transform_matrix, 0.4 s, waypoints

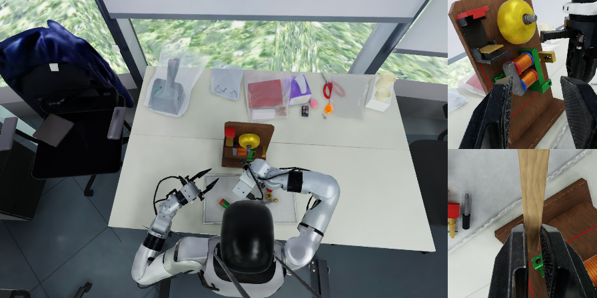R 269 -17 144, 20 12 -97, 52 83 21, 11. L 241 105 218, 63 -77 7, -73 -62 -28, 35. Camera -33 51 1038, 41 2 -91, 4 -100 -1
right matrix: -0.828 0.524 0.199 0.269 0.551 0.826 0.118 -0.017 -0.103 0.207 -0.973 0.144; gripper: 0.011
left matrix: -0.259 -0.732 0.630 0.241 -0.125 -0.622 -0.773 0.105 0.958 -0.279 0.069 0.218; gripper: 0.035

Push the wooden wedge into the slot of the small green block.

right matrix: -0.827 0.526 0.201 0.271 0.553 0.826 0.113 -0.018 -0.106 0.205 -0.973 0.142; gripper: 0.000
left matrix: -0.190 -0.584 0.789 0.193 -0.141 -0.779 -0.611 0.050 0.972 -0.227 0.066 0.149; gripper: 0.032
